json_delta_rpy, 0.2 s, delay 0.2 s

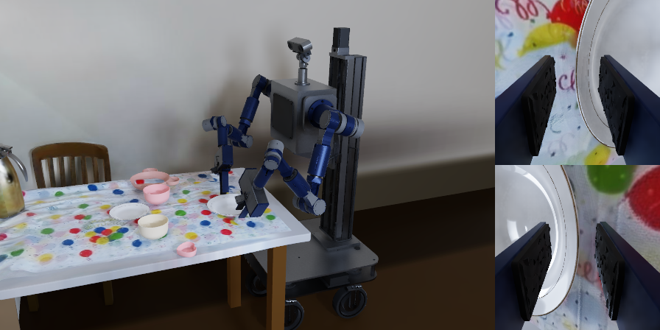R 455 125 45, 15 57 -81, 0 -82 -58, 28. L 455 340 45, 15 -57 -81, 0 -82 58, 27. Base. Camera 980 1882 825, -32 -88 -34, -94 34 0

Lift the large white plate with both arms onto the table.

{"right": {"position": {"x": 0.8, "y": 4.5, "z": -1.2}, "rotation": {"roll": 0.3, "pitch": 0.0, "yaw": 0.0}, "grip": 0.00}, "left": {"position": {"x": 1.8, "y": -5.3, "z": -2.5}, "rotation": {"roll": -0.6, "pitch": 0.0, "yaw": 0.7}, "grip": 0.00}}
